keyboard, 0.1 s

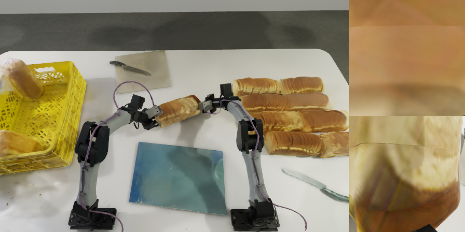R 133 957 692, -81 51 29, -21 -72 67, 4. L -123 956 576, 55 79 27, 46 -1 -89, 50. Camera 1002, -1 84 54, 100 2 0

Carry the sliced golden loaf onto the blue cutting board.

R> r10 w2 i2 e1 L> r5 s5 e1 x1
